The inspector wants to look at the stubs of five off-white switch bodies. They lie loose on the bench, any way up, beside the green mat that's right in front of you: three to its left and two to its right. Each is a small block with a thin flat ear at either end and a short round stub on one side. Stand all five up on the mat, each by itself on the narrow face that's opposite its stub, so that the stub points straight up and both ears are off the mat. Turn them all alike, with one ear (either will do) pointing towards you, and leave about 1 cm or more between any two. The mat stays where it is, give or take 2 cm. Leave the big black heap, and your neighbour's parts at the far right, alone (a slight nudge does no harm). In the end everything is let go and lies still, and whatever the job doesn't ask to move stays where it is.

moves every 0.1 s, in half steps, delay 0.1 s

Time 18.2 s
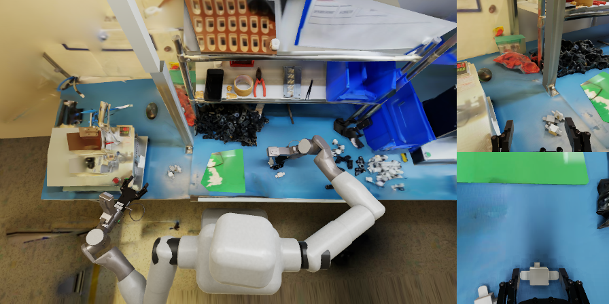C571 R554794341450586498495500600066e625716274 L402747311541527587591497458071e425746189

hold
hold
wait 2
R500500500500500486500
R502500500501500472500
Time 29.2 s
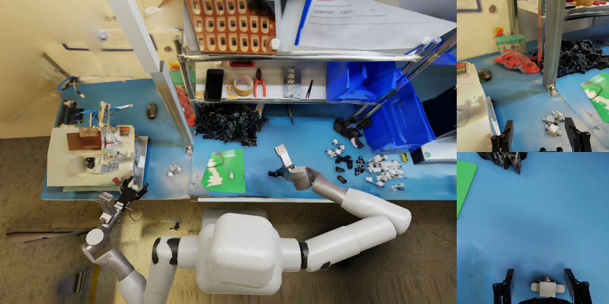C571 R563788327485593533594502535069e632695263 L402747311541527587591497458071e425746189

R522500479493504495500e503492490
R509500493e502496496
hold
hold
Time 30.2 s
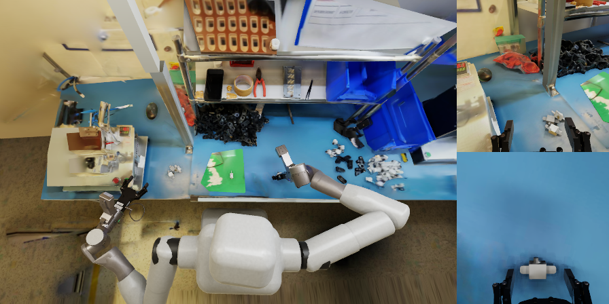C571 R566794324493598516595502532069e630694269 L402747311541527587591497458071e425746189

R498508504
hold
hold
hold
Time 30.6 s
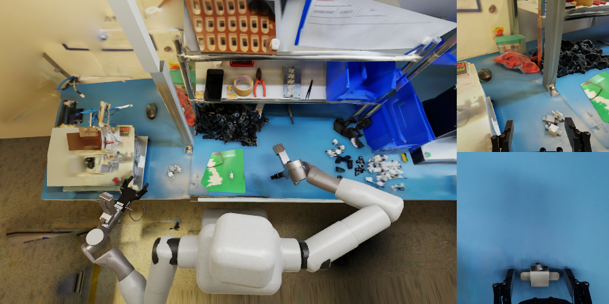C571 R565795325494599515595501532069e627694273 L402747311541527587591497458071e425746189

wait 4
R500500500500500500460
R500500500500500500460
R500500500500500500460
R500500500500500500460
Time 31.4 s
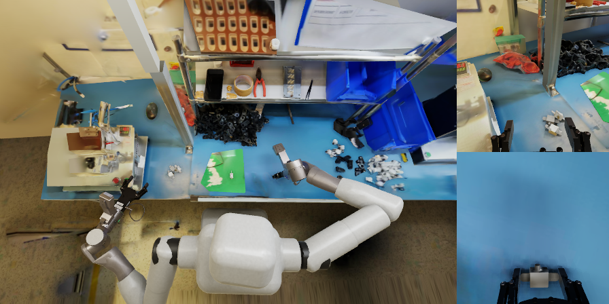C571 R565795325494599515595501532052e627694273 L402747311541527587591497458071e425746189

R500500500500500500460
R500500500500500500460
R500494500
R500490500
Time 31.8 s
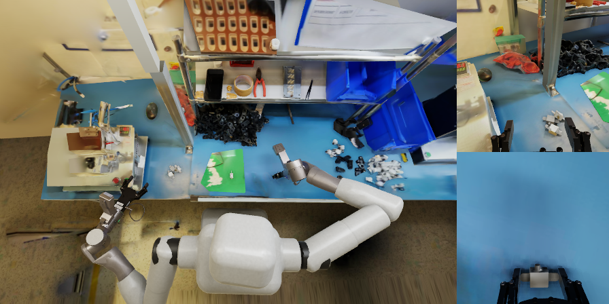C571 R565795325494599514595501532052e627694273 L402747311541527587591497458071e425746189

R493488511502486500490
R486490520502474502490
R487492522500478500490
R488496520500476500490
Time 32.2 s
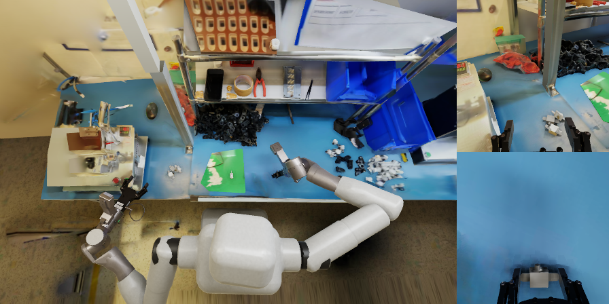C571 R564793327492599514590501544052e626694275 L402747311541527587591497458071e425746189

R486500520502472500490
R492500515500478500490
R490500513500476500490
R490500515500476500490
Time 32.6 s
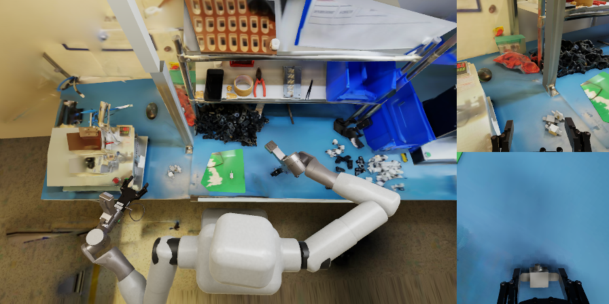C571 R561793331489599513579501561052e624693278 L402747311541527587591497458071e425746189

R490500513500476500490
R494500513500476500490e486480516
R493500511500478500490e486478516
R497500512502478498490
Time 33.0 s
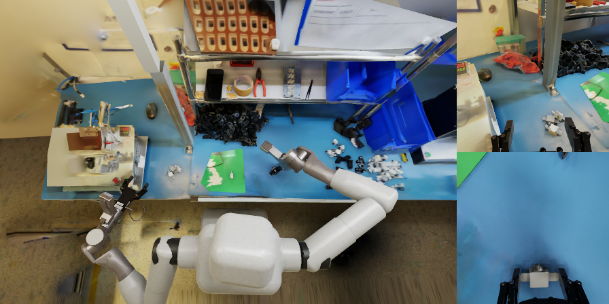C571 R559793333487599510567501574052e622691280 L402747311541527587591497458071e425746189

R497500508502484500490
R497500506500484500490
R497500506500480500490
R497500508500480500490
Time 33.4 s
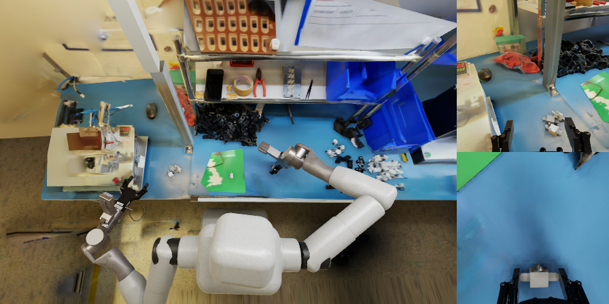C571 R558793335485599509556501583052e620689282 L402747311541527587591497458071e425746189

R499500506500484500490
R501500506502484498490
R499500506502480498490
R497500506500478500490e498506504
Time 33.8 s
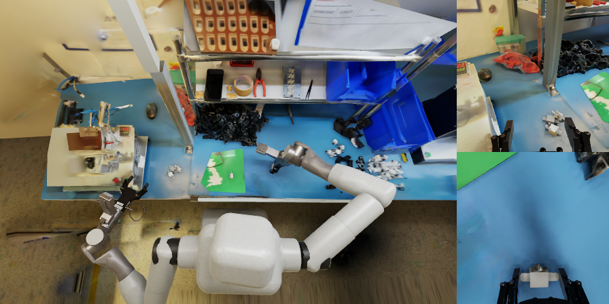C571 R557793336485599507544500590052e619687284 L402747311541527587591497458071e425746189

R500500504500484500490e504514500
R496500502500478502490
R496502502500466502490
R502500504500480498490
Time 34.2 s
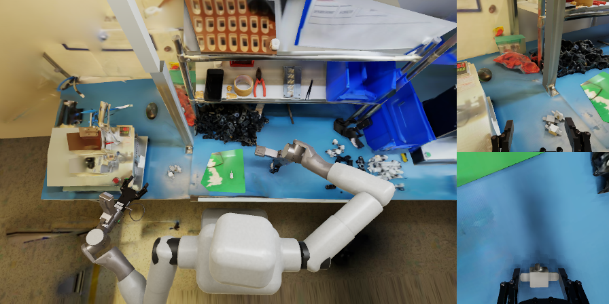C571 R556793337483598504525500597052e618688285 L402747311541527587591497458071e425746189

R504502503500480498490e500510502
R500504500500466500490e502514502
R498506498500464502490
R502506500500464500490
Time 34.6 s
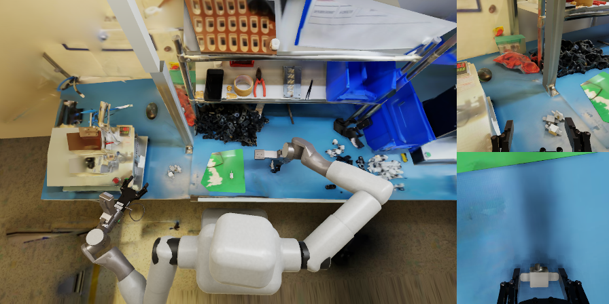C571 R556794337482598501504500600052e617688286 L402747311541527587591497458071e425746189

R504506500500478498490
R504506502e506518497
R502504498e509520495
hold
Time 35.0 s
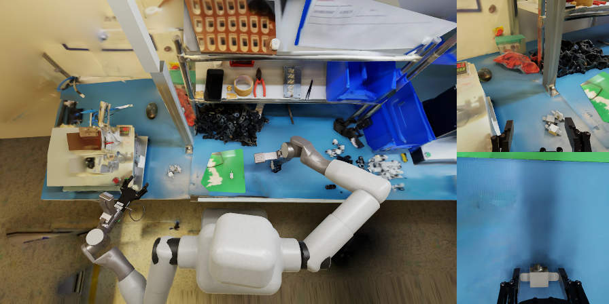C571 R556795337483599500495500600052e616689287 L402747311541527587591497458071e425746189

hold
hold
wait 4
R500500500500500500518
R500500500500500500518
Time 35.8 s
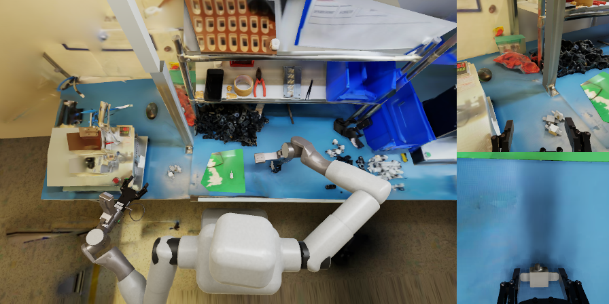C571 R556795337483599499495500600054e617690286 L402747311541527587591497458071e425746189

R500500500500500500515
hold
hold
hold
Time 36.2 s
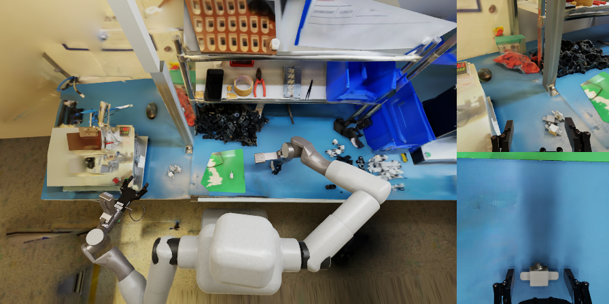C571 R556795337483599499495500600069e615689288 L402747311541527587591497458071e425746189

hold
R502500500500500486500
R504500500501500472500
R496496500502498466500
R500498500502498464500
R500500500502496466500e441494541
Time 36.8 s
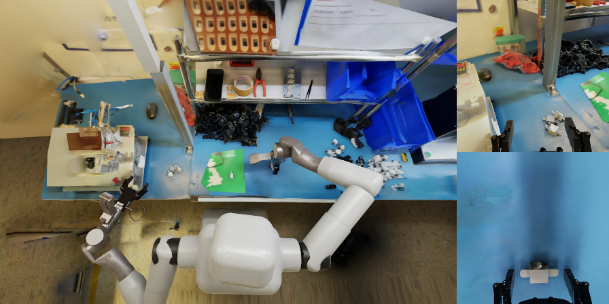C571 R558795337506600500496500600069e607687294 L402747311541527587591497458071e425746189

R500502502502496466500e436498540
R496502502502498466500
R498502502502498466500
R500504502502498480500
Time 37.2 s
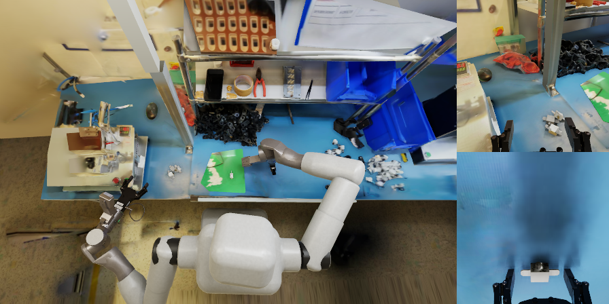C571 R558795337531595501495500600069e596686301 L402747311541527587591497458071e425746189

R500504502501498494500
R504500503
R502500502
hold
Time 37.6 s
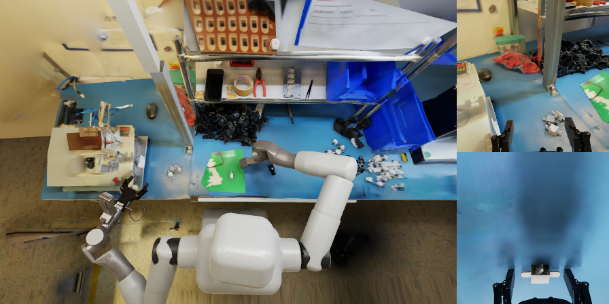C571 R558795337534594502495500600069e592685303 L402747311541527587591497458071e425746189

R500500502500500498460
R500500502500500498460
R500500502500500500460
R502500500500502500460
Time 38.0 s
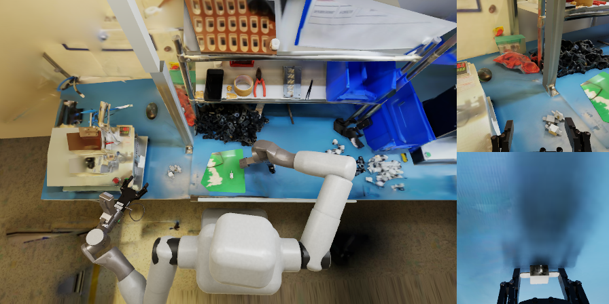C571 R558795337534594502494500600052e591685303 L402747311541527587591497458071e425746189

R502500500500502500460
R500500500500500500460
R500488500
R500476500
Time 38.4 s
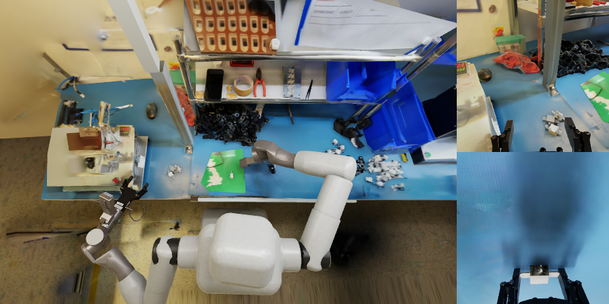C571 R558794337534594502495500600052e591685303 L402747311541527587591497458071e425746189

R500470500
R500470500
R500482500
R500494500
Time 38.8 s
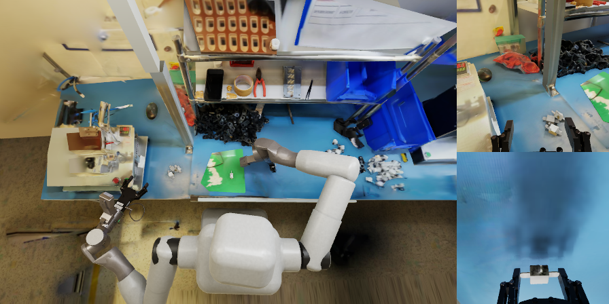C571 R558789337534594502495499600052e592682302 L402747311541527587591497458071e425746189

hold
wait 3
R491502495497498506490e508504497
R470508487492496521490e527512493
R441512479488492538490e548526484
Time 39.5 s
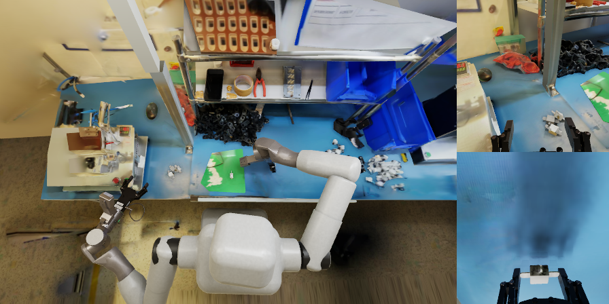C571 R554790335524597499492503600052e597684299 L402747311541527587591497458071e425746189

R422508475488490552490e565538474
R415492476491490560490e574542465
R419474484495490561490e574542459
R433464492499492557490e565538456
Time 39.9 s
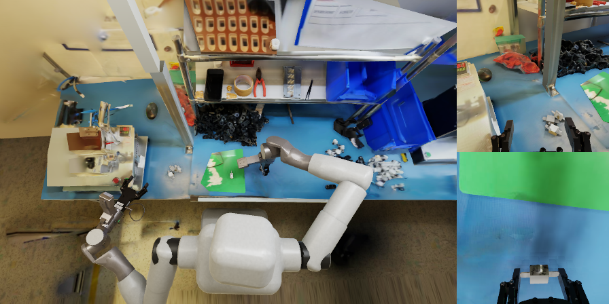C571 R538788331488599494482504598052e607689295 L402747311541527587591497458071e425746189

R454462500501496544490e552530461
R474474501501498526490e531518474
R490488501501500512490e513508488
hold
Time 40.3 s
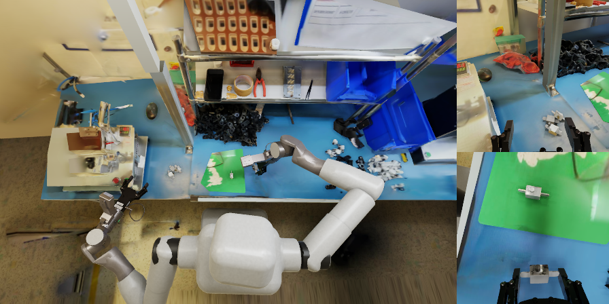C571 R532783331467594494480499598052e615694289 L402747311541527587591497458071e425746189

hold
hold
hold
R494504499498500502490e500504502
R479512492495498513490e500520502
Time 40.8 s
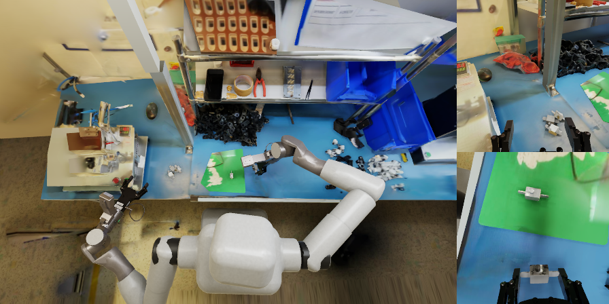C571 R532783331466594494480499598052e615695289 L402747311541527587591497458071e425746189

R458524487491496525490e504538500
R447532480488498536490e507556495
R443536477487500544490e509568489
R445534474486504550490e510576483
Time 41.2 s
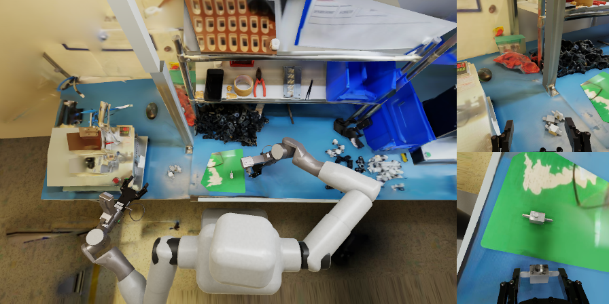C571 R520787327444581487476499597052e616704288 L402747311541527587591497458071e425746189

R451532480486510554490e511580476
R464528484486514552490e511578471
R479526490488516548490e508572467
R491522495491520541490e508564465
